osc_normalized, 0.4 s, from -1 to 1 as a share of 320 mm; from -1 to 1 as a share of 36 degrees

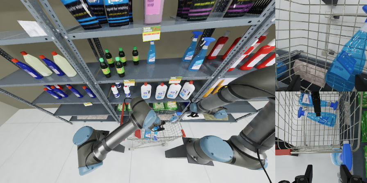R 334 -473 -368, -5 39 -92, 99 13 0, 50. L 271 -208 -618, 11 -29 -95, -24 92 -30, 87. Camera -81 -12 479, 65 11 -75, 9 -99 -7

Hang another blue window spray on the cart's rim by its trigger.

[0.000, 0.000, 0.000, 0.000, 0.000, 0.000, -0.14, -0.041, 0.102, -0.206, 0.356, -0.026, -0.430, -1.00]
